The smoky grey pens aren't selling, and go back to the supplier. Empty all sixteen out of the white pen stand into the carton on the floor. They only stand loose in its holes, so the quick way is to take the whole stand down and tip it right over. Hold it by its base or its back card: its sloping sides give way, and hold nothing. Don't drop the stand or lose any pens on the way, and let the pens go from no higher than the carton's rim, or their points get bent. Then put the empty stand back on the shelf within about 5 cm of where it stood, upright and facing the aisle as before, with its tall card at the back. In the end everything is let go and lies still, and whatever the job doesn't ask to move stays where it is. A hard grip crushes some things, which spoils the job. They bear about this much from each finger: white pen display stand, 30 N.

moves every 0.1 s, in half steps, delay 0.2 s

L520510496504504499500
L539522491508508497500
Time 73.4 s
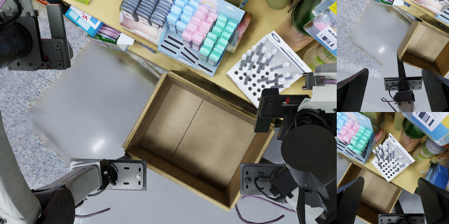C585 R546636263503552586600497499087 L438644284503588547600499496087

L561532486514512496495
L573524485522514495495
L563514492526512495500
L562514496528510494495
L564522500527510493495
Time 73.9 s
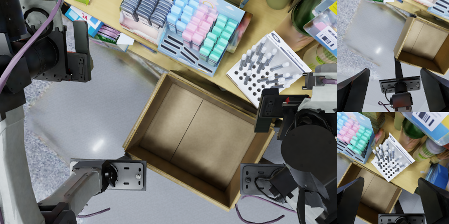C585 R546636263503552586600497499087 L448652280509588547599497487083

L572528497525512493500
L572528497527512491494
L571526501529510490495
L569526501531510490500
L569526501531510490495
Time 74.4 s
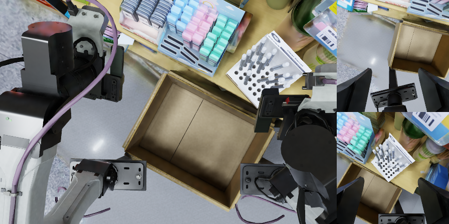C585 R546636263503552586600497499087 L461659275518583553597494475076

L569526501533508488495
L569524501532508486500
L569524501532506486494
L571520503532506484494
L571520503532506484500
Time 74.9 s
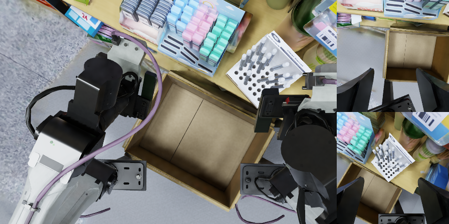C585 R546636263503552586600497499087 L476672268530575558592494460067

L571520501532506482495
L570520499532506480495
L570518499531506478500
L573514501533504478495
L577512500533504476495
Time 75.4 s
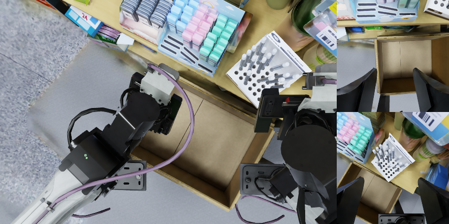C585 R546636263503552586600497499087 L490683262542567562585495448058

L579508502533504474500
L582508508533504472495
L584510512533504472495
L588506511532506470500
L594502522532506470494
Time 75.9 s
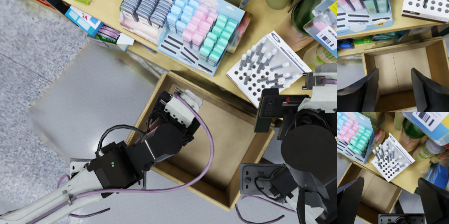C585 R546636263503552586600497499087 L502693256553555564578497438051

L593490533532508468494
L588474541532506466500
L579466536532508468500
L567462534529508472495
L554462531525506475495
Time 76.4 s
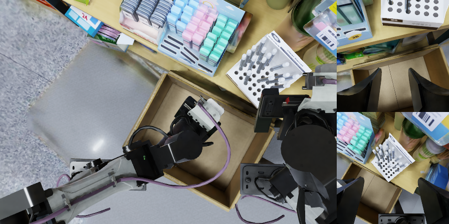C585 R546636263503552586600497499087 L514704256560547565574499433044

L544464529522506479500
L538468525518506482500
L533472522514506484500
L529474523512506486500
L529474523512506486500
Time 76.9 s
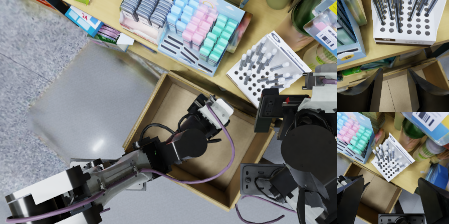C585 R546636263503552586600497499087 L522704260566535567571500430039

L531474522513506488500
L529472519511504489500
L526468517511504489500
L524464517508504487500
L524466515508502487500
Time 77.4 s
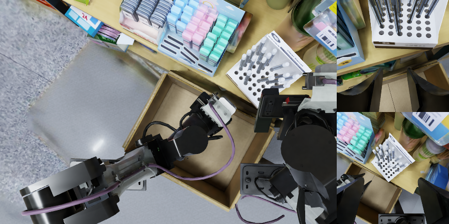C585 R546636263503552586600497499087 L524706262567533567570501429039

L522468515507502489500
L522470513507502489500
L520470514507502491500
L520470514507502491500
L520470514507502491500
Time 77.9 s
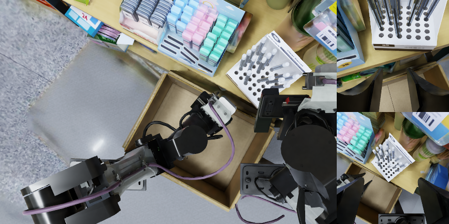C585 R546636263503552586600497499087 L524705262567532567570501429039

L520470514507502491500
L520470514507502491500
L518472512507502491500
L513480508505502493500
L508490503
L504496501
L504496501
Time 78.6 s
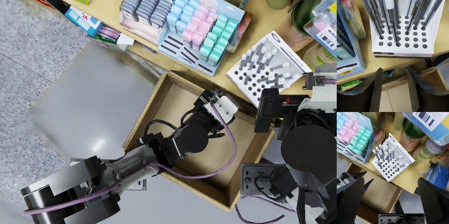C585 R546636263503552586600497499087 L526702264569528567570501428039

L504496501
L502498502
L502498502
L502498502
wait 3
L511500509
L518502518
L532502530500502498500
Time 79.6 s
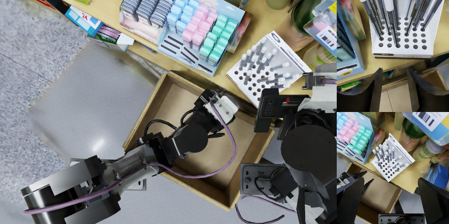C585 R546636263503552586600497499087 L527702264569527567569500428039

L539504537
L543504539500504498500
L545504539500506500500
L540504533500506500500
L536506528500506500500
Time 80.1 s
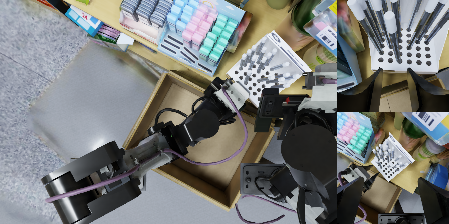C585 R546636263503552586600497499087 L533703271569527567569500428039

L524510517
L517512510
L509508505498504502461
L504506501498502502461
L500506498498502502480
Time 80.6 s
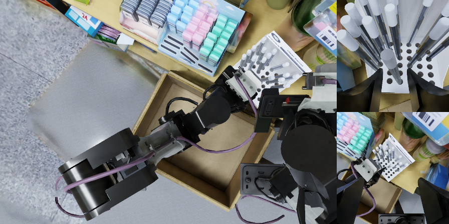C585 R546636263503552586600497499087 L540703277571526565568499426029

L494510501499498504494
L494510501499498504494
L494510501499498504494
L491508491
L485508480
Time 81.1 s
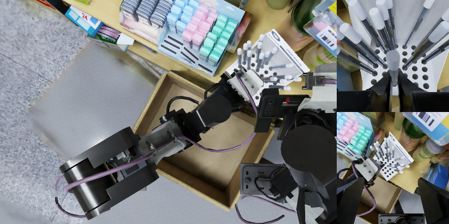C585 R546636263503552586600497499087 L541703276572526564566499425007

L479506464499500504494
L471504447
L466498438498502502494
L463496432
L465496444498500502494
L468496452
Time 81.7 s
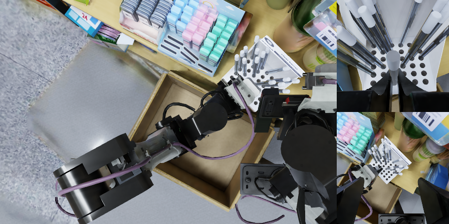C585 R546636263503552586600497499087 L538703271574526562564500423007

L471500465
L474504469496496502494
L475508477496494502521
L477510481496494502521
L480510484496494502517
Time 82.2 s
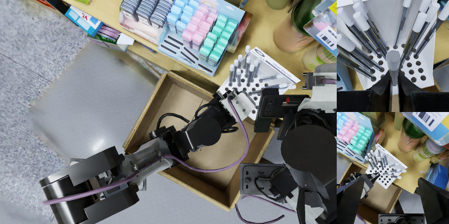C585 R546636263503552586600497499087 L536701265575525561563500422007

L480508488496494502500
L480508488496494502500
L480508488496494502500
L480508488496494502500
L467504476494490499500
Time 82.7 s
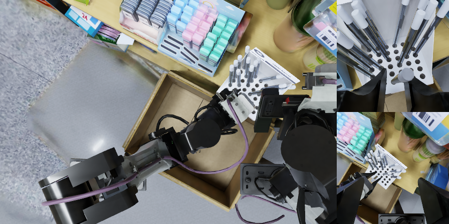C585 R546636263503552586600497499087 L536701264575525561563501422027

L451500464490486497500
L442502457487474490509
L438506457482464484509
L441524467480458482511
L445528481482456482506
L461518497458452453512
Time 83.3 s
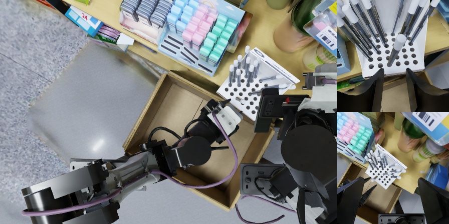C585 R546636263503552586600497499087 L530699257573524564567494426035

L472508504434448422509
L480508504413448398515
L485508506403448385510
L489504505398448378514
L496498499397452372509
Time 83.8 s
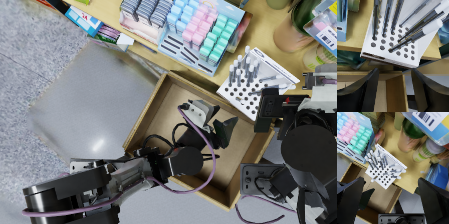C585 R546636263503552586600497499087 L525701256562524575574448456056

L513504490422458395514
L523510487448466424509
L527510489469470447506
L522492497485476462500
L517488506492476469500
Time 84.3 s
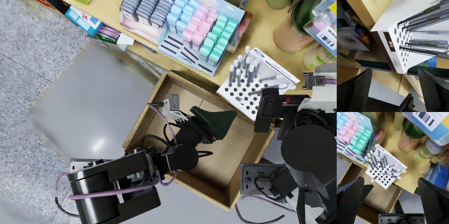C585 R546636263503552586600497499087 L523705257555530578539408507075

L509498507495478476500
L508510503496482484500
L508512501496484486500
L506508501497484488500
L506510499497484488500
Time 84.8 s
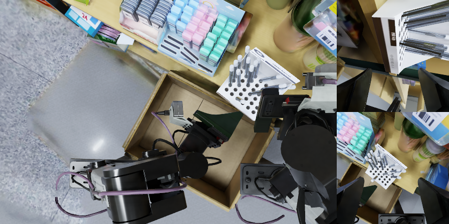C585 R546636263503552586600497499087 L527706256553526581522404517076

L504512499497484490500
L498514500497486494500
L494512503498488498500
L490508503498490500500
L490510503500492502500
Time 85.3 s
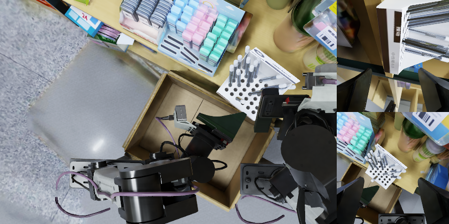C585 R546636263503552586600497499087 L530707255550525583515403520076

L490512501501494504500
L492512499501496504500
L492512499
L492512499
L492514499
L492514499499496504500
L492514499499496504500
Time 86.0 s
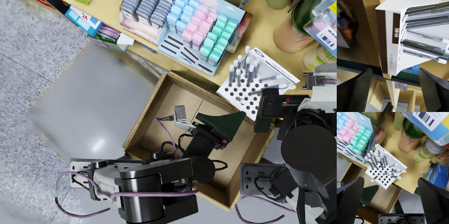C585 R546637263503552586600497499087 L529706256549524584513403520076

L492512499499496504500
L492512499501496504500
L492514499501496504500
L492514499501496504500
L492512499499496504500
L492510499
L492510499501496504500
L492510499501496504500
L492510499501496504500
L492510499501496504500
L492510499501496504500
L492510499501496504500
L492510499501496504500
L492510499501496504500
L494510499
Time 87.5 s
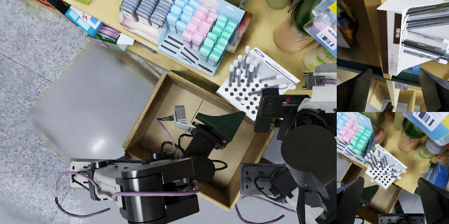C585 R546636263503552586600497499087 L529707256549524584512403520076

L494510501
L494510501
L496508501
L496508501
L496506501
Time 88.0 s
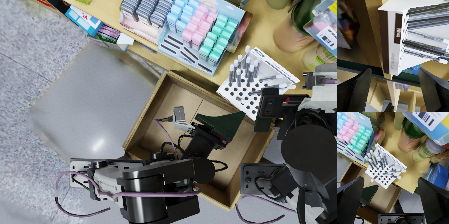C585 R546637263503552586600497499087 L529707256548524585513403520076

L498506500
L505508505
L512508513
L523512523
L532514528
L533520534497500506500
L535524534497504508500
L529528525498506512488
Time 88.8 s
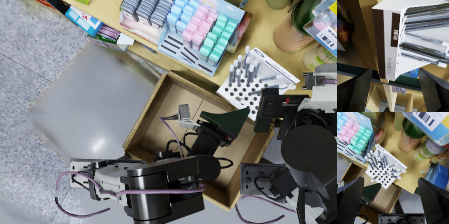C585 R546637263503552586600497499087 L532706258547522586510402520076

L523530519498508514488
L513526508498508514467
L509518505498508512474
L505504505497506510474
L505490509499504508489
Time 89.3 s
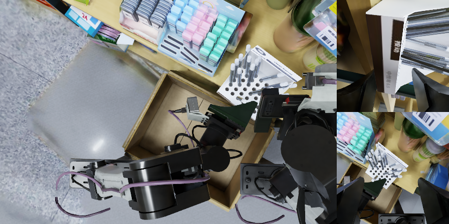C585 R546637263503552586600497499087 L537707263546522586509403520047

L507474511499504506490
L508464513501504504492
L507468511501504504492
L505478509499504504494
L505476505499504504493
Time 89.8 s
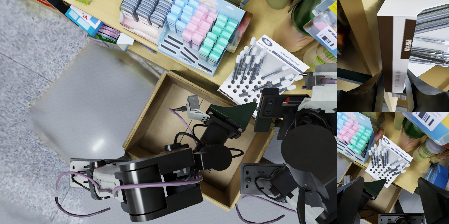C585 R546637263503552586600497499087 L538705263547524585512403521030

L502464504498502502493
L498450496500502500493
L495440489500502498504
L492446483
L488458483
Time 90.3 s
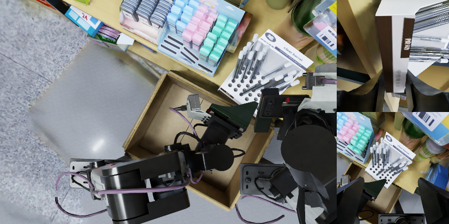C585 R546637263503552586600497499087 L538702263546526585515404521029

L486472484
L484476488
L485468490501496494500
L487460492503496492500
L489460495503496490500
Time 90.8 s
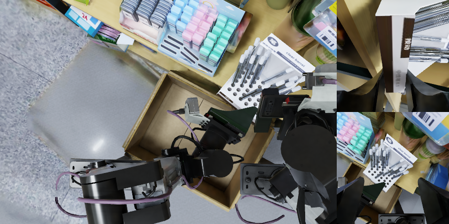C585 R546637263503552586600497499087 L537699260547528583519404522029

L490466501503494490500
L493470505501494492500
L493472505501494492500
L495470505503496492500
L495468505503496490500
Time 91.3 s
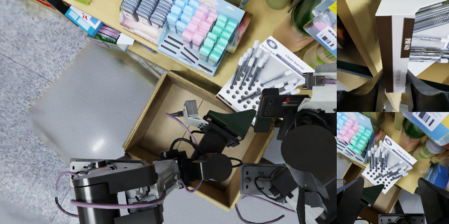C585 R546637263503552586600497499087 L536698258547528584519404522029

L497466504502496488500
L497466504502496488500
L497466504502496488500
L497466504502496488500
L497466504502496488500
L497466504502496488500
L497466504502496488500
L497468504503496490500
L498476502503498492500
L500488502
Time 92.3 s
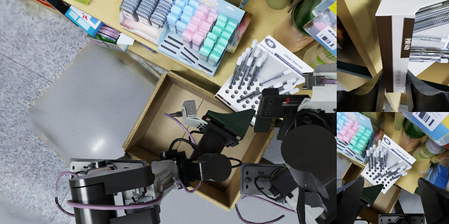C585 R546637263503552586600497499087 L535697258547528584518404522029

L500494500
L502494500
L502492500
L502492500
L502492500
L502492500
L502492500
L502494500
L502494500
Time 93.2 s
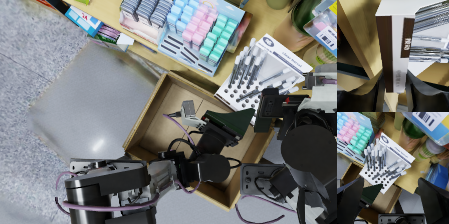C585 R546637263503552586600497499087 L535695259546526585516404521029

L502496500
hold
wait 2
L492502481506500501500
L479502462511502505500
L463508444517502510500
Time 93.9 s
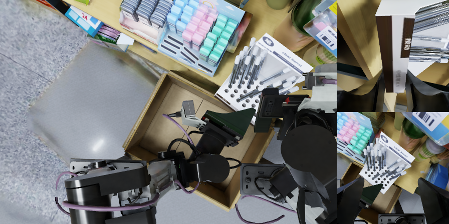C585 R546637263503552586600497499087 L535694258547525585514403521029

L450512442524500515500
L454506455524498513500
L449518466525496519500
L442534471526494529500
L447544477522494533500
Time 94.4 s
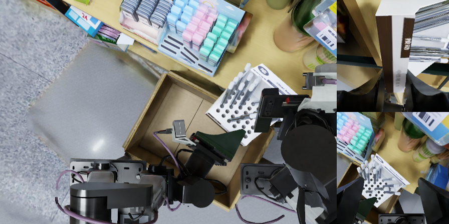C585 R546637263503552586600497499087 L529695246550519584519402511029

L448556484521494542500
L449566494522492550500
L445588499522492562500
L442606503523494574500
L442612505522496576500
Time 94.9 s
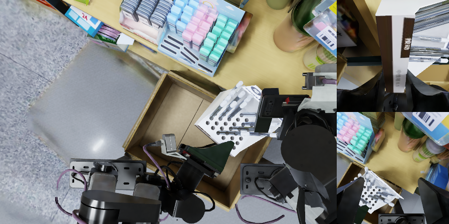C585 R546637263503552586600497499087 L522699239548515586531405499029

L446610503520498576500
L451606496517500572500
L450604490515502573500
L444610487513504573500
L438612486514508575500
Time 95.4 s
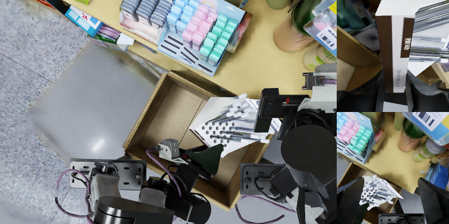C585 R546637263503552586600497499087 L518715236544524587561421491029

L441590495512504561500
L439590496510504559500
L439590496508504560500
L441584497507504556500
L433590498505504558500
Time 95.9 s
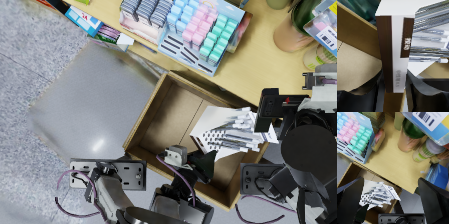C585 R546637263503552586600497499087 L515730230541533585579441485029

L428594503504504560500
L428590505505504558500
L422592508504504562500
L419594510504504564500
L421584514504504562500
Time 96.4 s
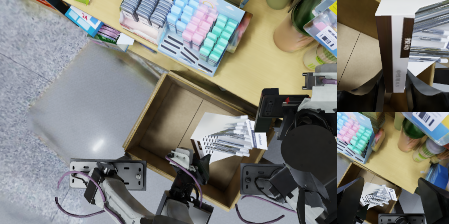C585 R546637263503552586600497499087 L512746227537545582589458483029

L414586519505508568500
L409588526505510574500
L411586533508514580500
L416580541506516582500
L427562548508522580500
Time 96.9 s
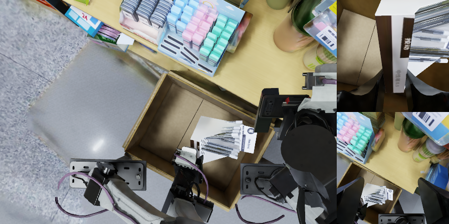C585 R546637263503552586600497499087 L507761225529555578595479479029

L434552549508526580500
L436542548510530579500
L438536548512534579500
L435526546514536579500
L431520545514536579500
